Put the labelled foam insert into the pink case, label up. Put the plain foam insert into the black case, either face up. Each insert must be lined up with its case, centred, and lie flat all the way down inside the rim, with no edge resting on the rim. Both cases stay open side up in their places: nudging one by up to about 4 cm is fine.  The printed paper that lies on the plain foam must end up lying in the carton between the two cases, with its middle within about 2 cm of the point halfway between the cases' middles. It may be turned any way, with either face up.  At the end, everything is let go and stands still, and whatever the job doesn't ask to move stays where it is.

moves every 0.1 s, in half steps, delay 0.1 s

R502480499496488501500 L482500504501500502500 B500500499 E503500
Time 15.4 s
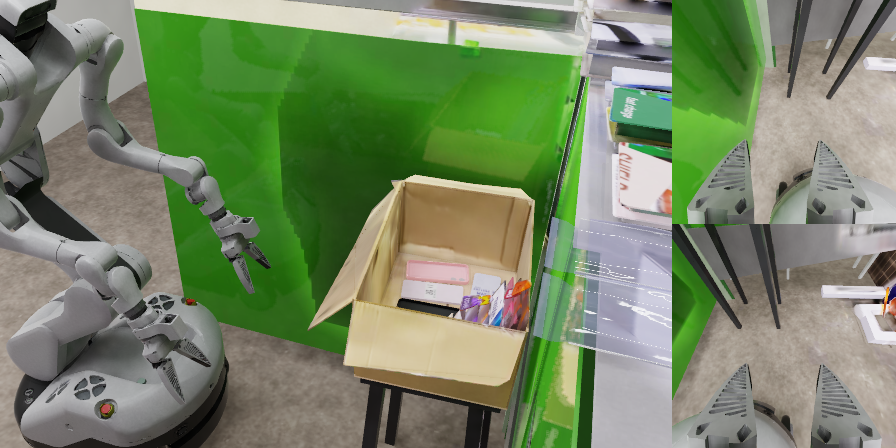C535 R410818539550585484467502406119e299715586 L440822649545588485470499405119e333715696 E500533

R504460499495476504500 L463500508501500504500
R501444496492466507500 L445502512503500508500
R502430489487460506500 L437504515503500508500
R504424486485456507500 L436502515503502508500
R503424484485456507500 L434504516503502508500
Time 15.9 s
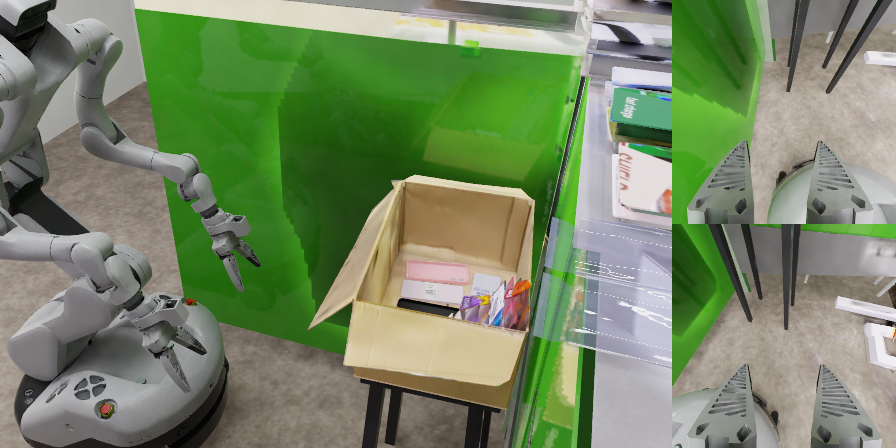C535 R411806540550587493492496400119e295715573 L431822651541590486470499405119e327714697 E500533

R504424482485456507500 L436504515503500508500
R506424481487456506500 L433504514503500508500
R507422483487458506500 L435502513504500507500
R507422483485458507500 L436502515504502507500
R508422485485456507500 L436502515503502508500
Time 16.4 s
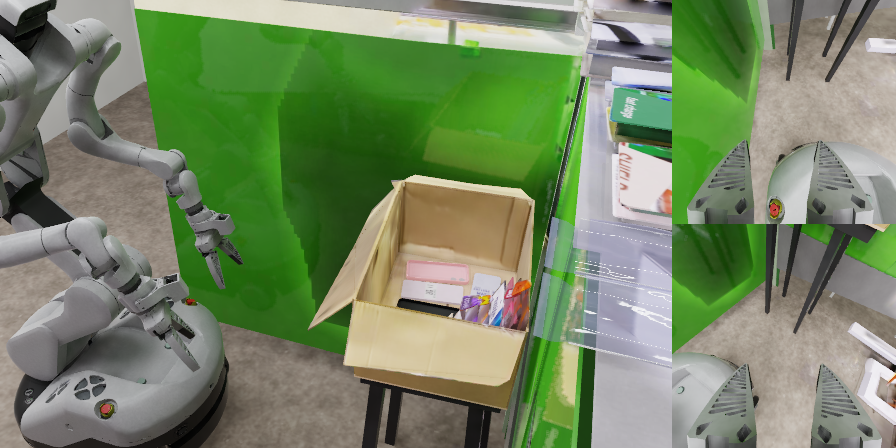C535 R412788539545589503531487406119e295709545 L415822655536592488469499405119e318711699 E500533

R508420480487456504500 L434504518503500508500
R511418482487458504500 L434504516503500508500
R510420486487456504500 L434502516503500509500
R514416485487456504500 L436502517505502509500
R513416483487456504500 L437502515504502507500
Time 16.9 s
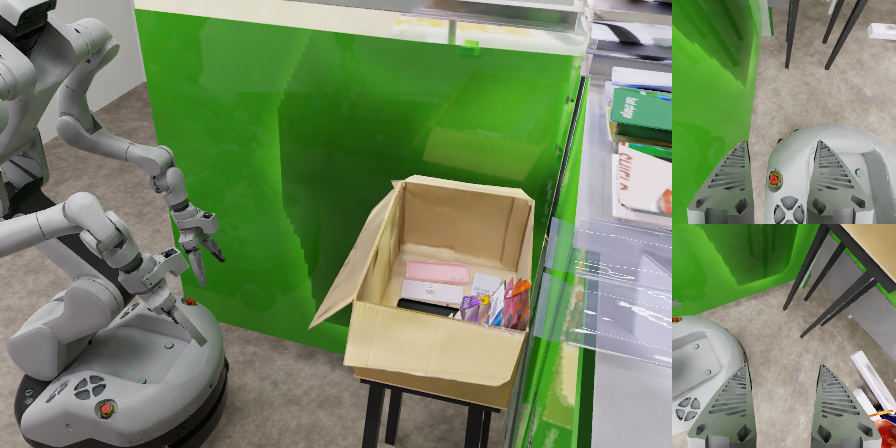C535 R412770538537592510565482426119e302693521 L400823658530595489469499405119e310708702 E500533

R517412482486456503500 L436502517503500508500
R519412481486456503500 L435502520503500508500
R518414483487456504500 L448502513502500506500
R518412483486458503500 L457502510502500506500
R518412485488458502500 L479500505
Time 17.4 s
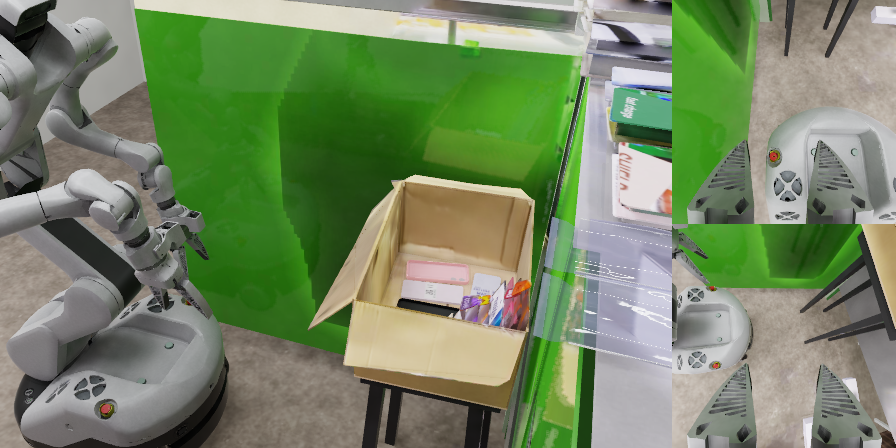C535 R413751536526596514589482459119e310676509 L387823662525596491469499405119e303704704 E500533

R515418489489456504500e540438476 L491500503
R515418489489456504500e542410467
R525400481487458500500
R536388475486458496500
R537384479486456496500
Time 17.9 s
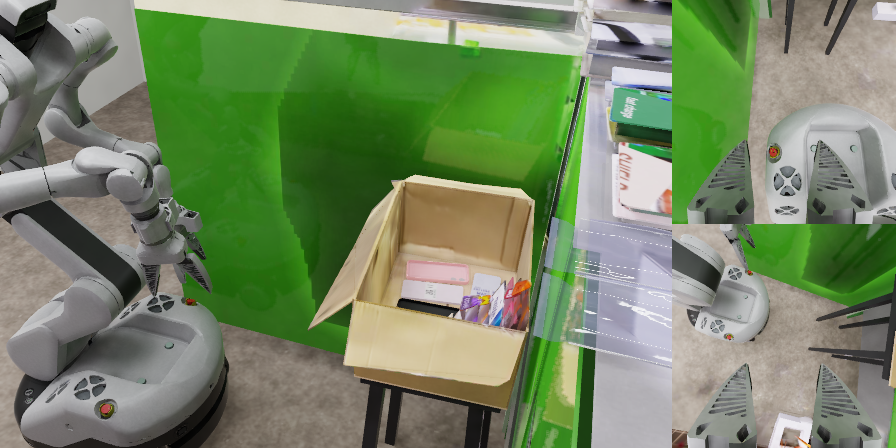C535 R412737535513598514599487497119e320659503 L385823662524597491469499405119e302704704 E500533

R536380482487454498500e545362489
R537374483487450498500e547354497
R539368483484448497500e547348507
R540366480484448497500e546352516
R539370483484450497500e544364525
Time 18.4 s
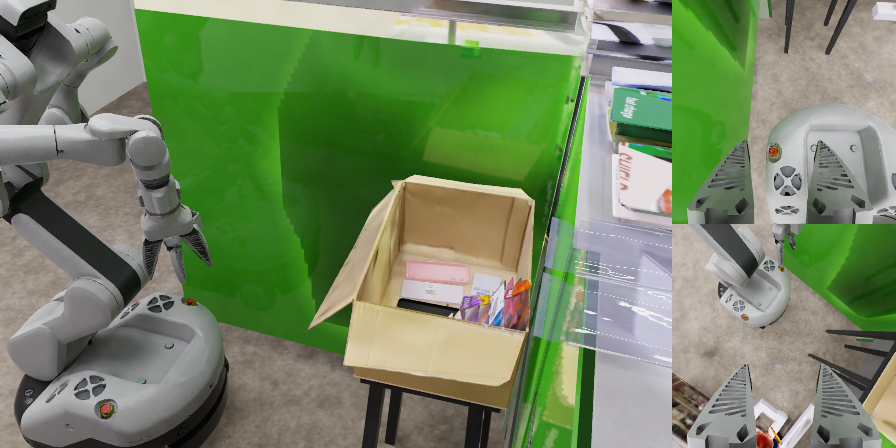C535 R413718533503600509594494534119e329632501 L385823662524597492469499405119e302704704 E500533

R532388489487452498500
R521412495487458500500
R511430494488464502500
R505458496494480502500
R504480499498492501500
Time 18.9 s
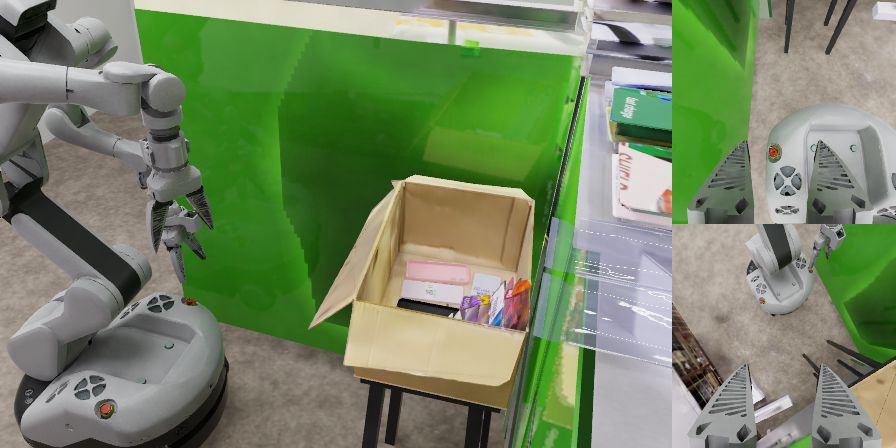C535 R418697531501600501576499564119e338610508 L385823662524597492469499405119e302704704 E500533

R499496498
hold
hold
R497500497
R497500497
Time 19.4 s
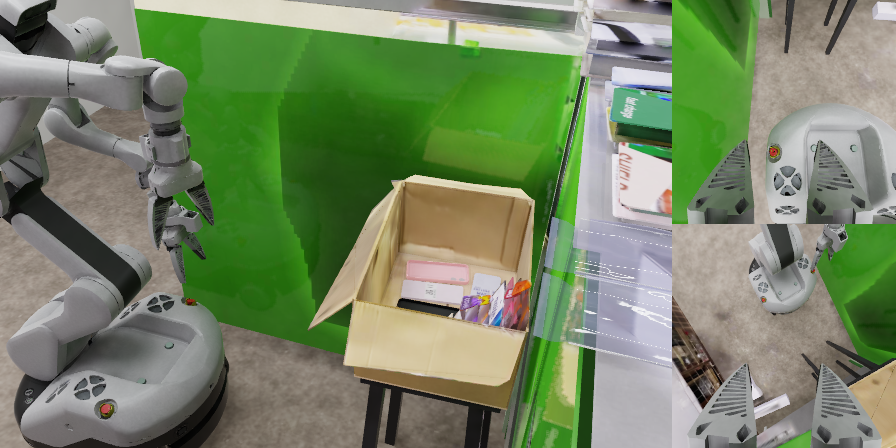C535 R419696531501600500575500566119e339608509 L385823662524597492469499405119e302704704 E500533

R497500499
B505499503
B510498506
B515497509
B519496510
B521495511
B521494511
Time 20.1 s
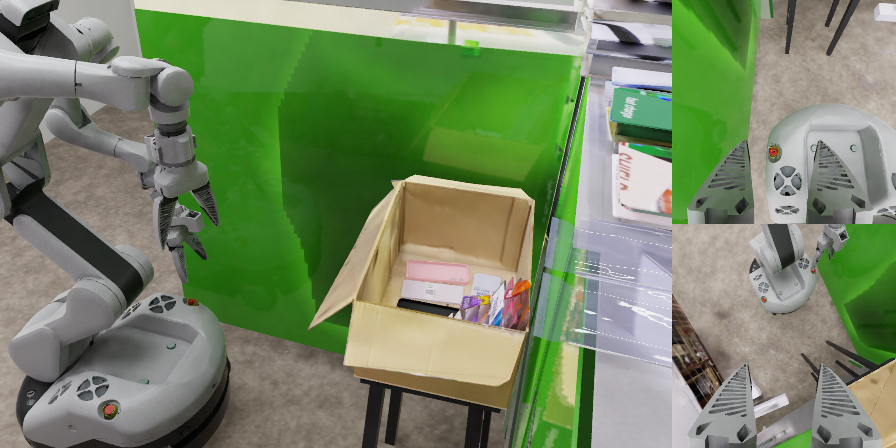C535 R422696531500600500574500567119e343608508 L387823662524597492470499405119e303704703 E500533

B522494511
B522494511
B522494512
B522493512
B522493512
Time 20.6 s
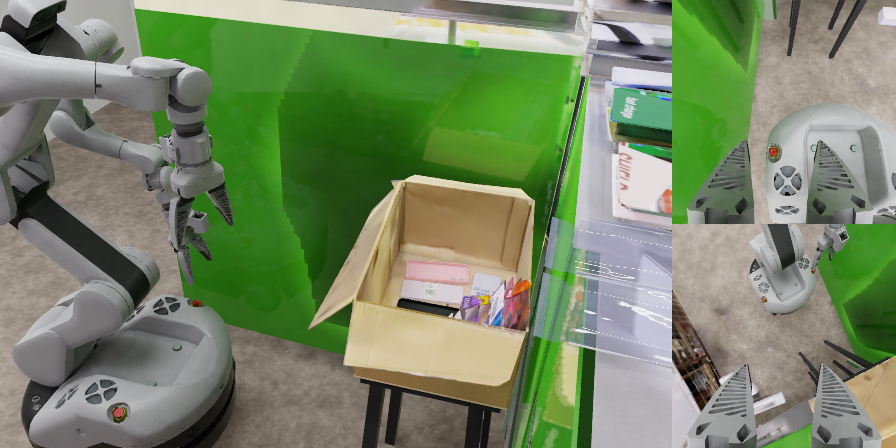C535 R430696530500600500572500569119e351608505 L391823661524597493472499404119e307704699 E500533

B522493511
B521493511
B521494511
B521494511
B522494511
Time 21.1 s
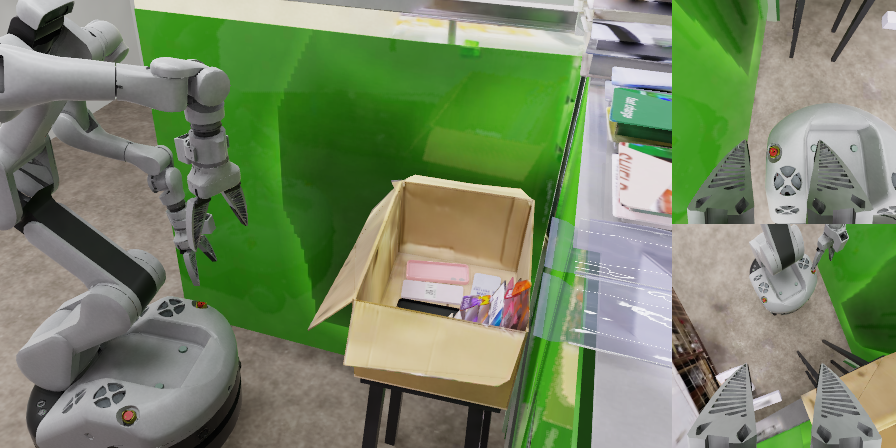C535 R438696530500600500570500571119e360608503 L396823659524597493475499403119e310704695 E500533

B522494511
B522494511
B522494512
B522493512
B522493512
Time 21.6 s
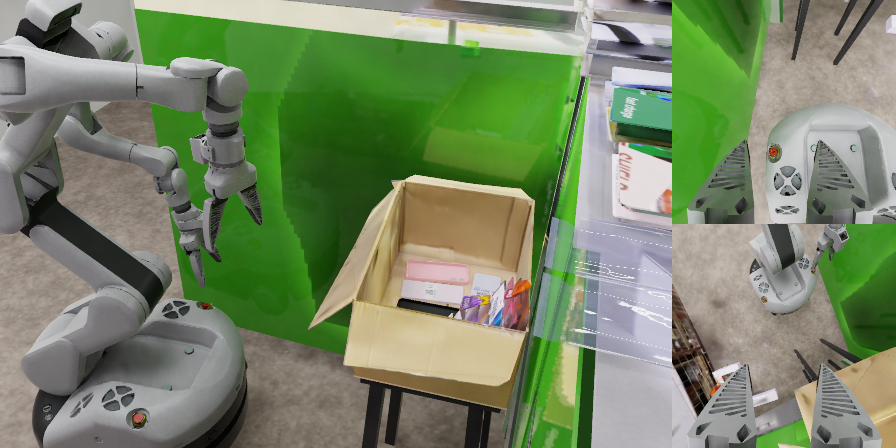C535 R446696530500600500568500573119e369608501 L400823658524597494478499402119e314704691 E500533

B522493511
B522493511
B521494511
B521494511
B521494511
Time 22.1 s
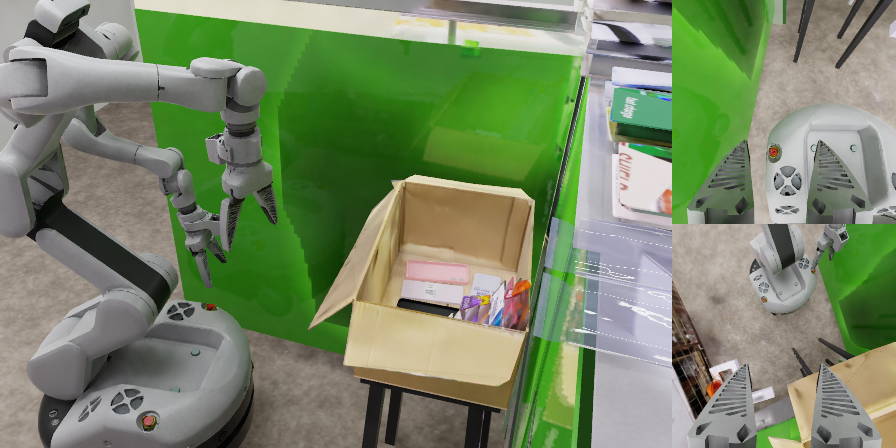C535 R455696531500600500566500575119e379608499 L405823657524597495481499402119e317704688 E500533

B521494511
B522493511
B522493512
B522493512
B522493511
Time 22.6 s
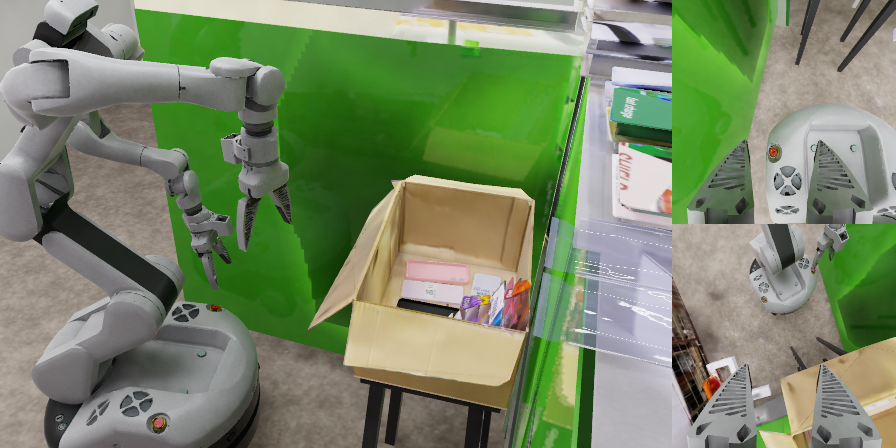C535 R463696531500600500564500577119e388608497 L409823656525597495483499401119e321704685 E500533

B522493511
B522494511
B522494511
B521494511
B521493511
